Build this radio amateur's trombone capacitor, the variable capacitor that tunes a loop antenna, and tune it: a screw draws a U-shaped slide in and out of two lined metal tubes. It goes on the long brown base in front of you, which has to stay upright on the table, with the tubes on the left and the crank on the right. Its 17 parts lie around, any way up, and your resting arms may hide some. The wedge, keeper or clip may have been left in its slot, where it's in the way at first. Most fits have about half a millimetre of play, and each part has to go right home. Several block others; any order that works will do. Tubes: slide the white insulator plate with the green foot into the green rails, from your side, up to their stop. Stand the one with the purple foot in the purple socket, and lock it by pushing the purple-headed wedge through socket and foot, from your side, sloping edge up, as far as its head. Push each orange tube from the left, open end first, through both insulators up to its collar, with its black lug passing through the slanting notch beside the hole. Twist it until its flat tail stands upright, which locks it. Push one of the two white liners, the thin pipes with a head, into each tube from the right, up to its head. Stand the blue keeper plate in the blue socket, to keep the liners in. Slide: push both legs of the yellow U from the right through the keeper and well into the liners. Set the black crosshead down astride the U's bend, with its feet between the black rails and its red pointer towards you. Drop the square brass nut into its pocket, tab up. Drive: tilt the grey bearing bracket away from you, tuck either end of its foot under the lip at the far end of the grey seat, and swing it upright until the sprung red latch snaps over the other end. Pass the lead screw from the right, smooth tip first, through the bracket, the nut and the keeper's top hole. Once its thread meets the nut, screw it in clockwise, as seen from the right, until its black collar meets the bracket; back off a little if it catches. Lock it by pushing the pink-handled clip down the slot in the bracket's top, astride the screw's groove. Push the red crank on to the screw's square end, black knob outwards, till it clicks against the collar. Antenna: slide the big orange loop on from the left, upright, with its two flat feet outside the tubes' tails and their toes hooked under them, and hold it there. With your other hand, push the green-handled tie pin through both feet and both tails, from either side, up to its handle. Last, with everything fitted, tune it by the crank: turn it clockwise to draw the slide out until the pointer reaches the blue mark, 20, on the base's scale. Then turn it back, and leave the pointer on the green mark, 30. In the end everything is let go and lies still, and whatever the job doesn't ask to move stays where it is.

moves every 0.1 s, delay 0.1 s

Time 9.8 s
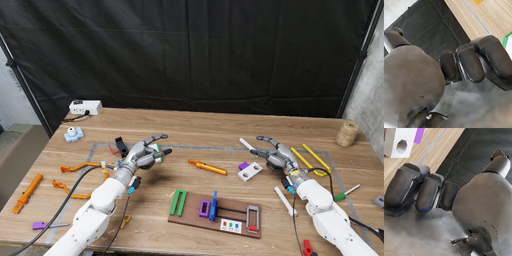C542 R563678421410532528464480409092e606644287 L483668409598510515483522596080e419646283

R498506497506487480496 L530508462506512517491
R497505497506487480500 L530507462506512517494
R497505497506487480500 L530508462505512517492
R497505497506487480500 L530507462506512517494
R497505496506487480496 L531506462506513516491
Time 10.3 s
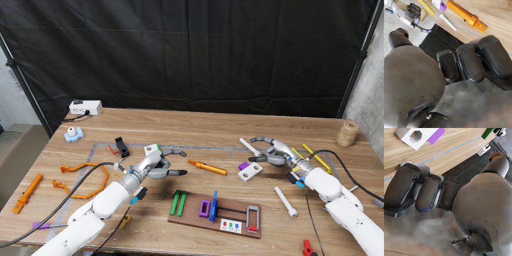C542 R561682419422561513482498402087e610638295 L497672391592539498499508600065e411641279

R497504496506487481500 L531506462506513516494
R497504496506487481500 L531506462506513517492
R497505497506487480500 L531505462506512517495
R496505496506487480496 L519502476503507509500
R495504496506487481500 L508499490501503502500
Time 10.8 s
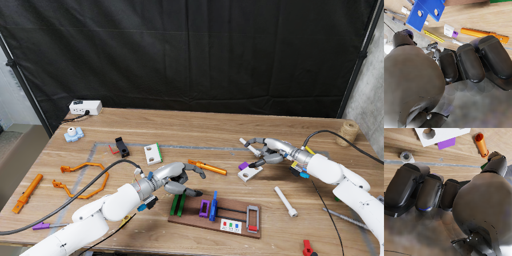C542 R559685417446584505506510401080e613631302 L511674374578561486518499598053e406636277

R495503495506487481500 L500502498
R495503496506487480500
R495503496506486480500
R494503496506486481500
R494503495506487481494
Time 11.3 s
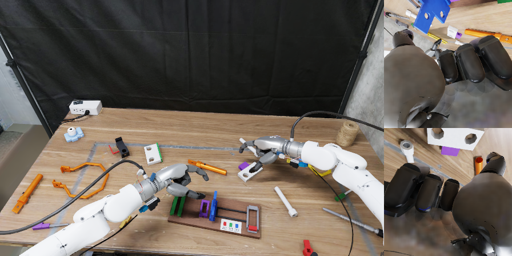C542 R557689415478597504532511406078e615625307 L511674373578561486518499598053e406636277

R494504495506487480494
R494504495506486480500
R494504495506486481500
R493504495506486481496
R492505494506486480500
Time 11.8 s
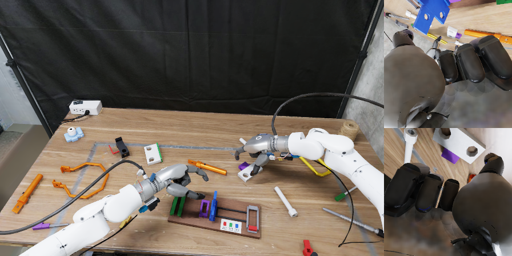C542 R556692412512599512555504417070e615621311 L511674373578562486518499598053e406636277

R492501496504492489500
R493498497501497497500
hold
hold
hold
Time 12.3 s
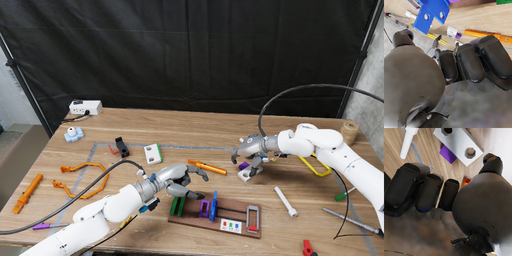C542 R554692411520597516561500421067e614620312 L511674373578562486518499598053e406636277

hold
R502511501 L508507499
R504519502 L515513498
R504522501 L519514498
R501513499 L512506500
R500511500 L509504501
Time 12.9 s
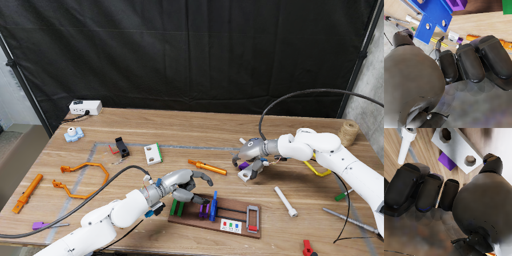C542 R556699412521597516561499421067e612621313 L516680372577562485519500598053e409639278

R500511501 L508504501
R501513500 L509504500
R501510500 L508503500
R500508501 L507502501
R500507501 L505502501500500500489
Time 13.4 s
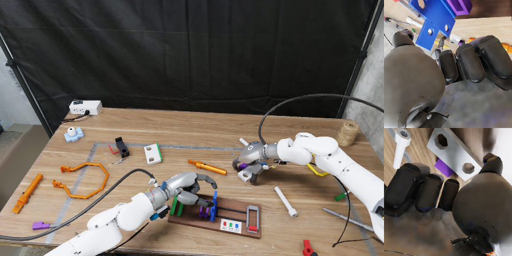C542 R557703412521597516561499421067e611622314 L519682371577562486519500598053e411641278

R500507501 L504501502500500500489
R500508501 L504500502
R499505500500500501476 L503499501501500499480
R499503499500500500476 L502499501501500499480
R499503498500500500492 L501499501500500500492
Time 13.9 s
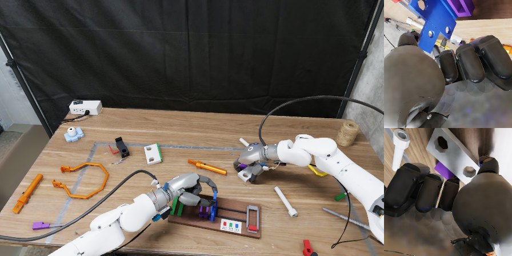C542 R557705413520597516561500421043e610622315 L520683371577562486519499598028e412642278

R500503498 L501499502500500500495
R500503498 L501499502500500500495
R500503498 L500499502500500500495
R500503498 L500499502500500500505
R500503498500499500479 L500499502500500500490
R500503498499499500479
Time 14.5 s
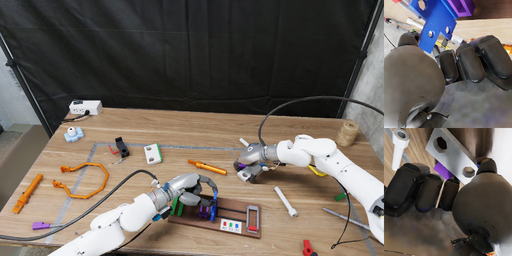C542 R557705413520597516561501421043e610622314 L520683371577562485519499598028e412642278

R501502498499500500482
R501502499499500499482
R501502498500500499482
R501502499
R501503498
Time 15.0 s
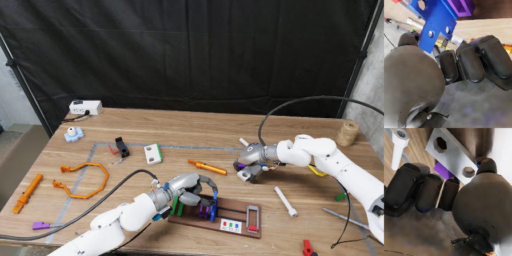C542 R557705413520597517562501421043e610622315 L520683371577562485519499598028e412642279

R501503498
R501502498
R501503498
R501503498
R501502498
R501502498
R501503498
R501503499
R501502498
R501502498
R501503498
R501503498
R501502499
R501502499
R502502499
R501488499499501500490 L500496499
R501473499 L500492498
R496465502495504503490 L500485498
R493466506492508506490 L500481498
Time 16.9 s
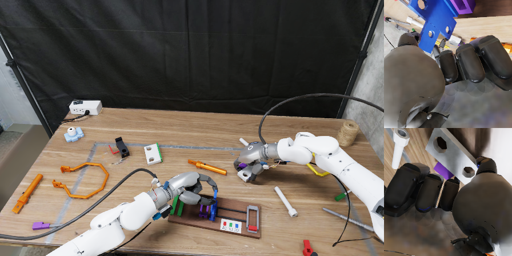C542 R557701411520597513561498420043e611621314 L520681372577562486519500598028e411641279

R489471508489512508490 L497475498
R487475507486514509490 L495471498
R482477508481518511490 L486467501503502508490
R479477509478522514490 L479465503505503515490
R481481508482518512490 L469466509508505523490
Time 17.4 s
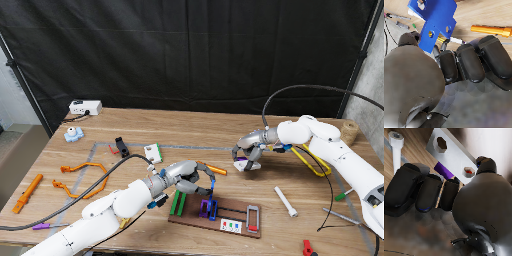C542 R549688413499598478537480409043e606620319 L514666374571569487520499598028e405633280

R487487506487513508490 L464470513510506528490
R489489505488512507490 L466483514510505526490
R488489505488512508490 L473492512509505521490
R487489506487513509490 L476504508506505520490
R486489506486513509490 L475507509506504520490
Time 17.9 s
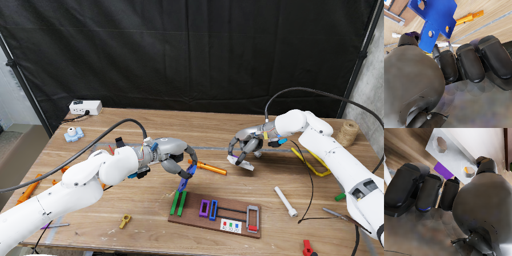C542 R544685415481590460522464409043e600620323 L500660380540592495528493596028e397620286

R486489505486514509490 L473510510507504521490
R485489505485515510490 L471513510507505523490
R485490505485514510490 L471515509507505523490
R485491504485514510490 L472515510507504522490
R486490505486513509490 L473517509506504521490e503502506
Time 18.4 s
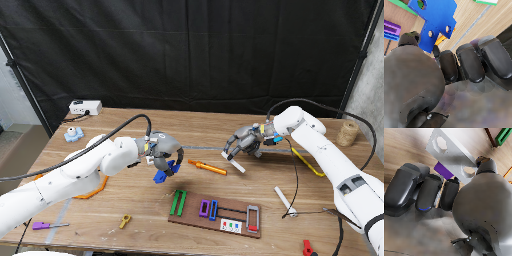C542 R537681416453570446506442419043e594620326 L485666387499600509538492592028e395614291

R487490504486513509490 L475519508505504520490e504505505
R487492503487512508490 L475524508505504519490
R488492504488511508490 L474529508505504520490
R485493503485514510490 L472541507505504522490
R482493504481518512490 L473550507505504522490
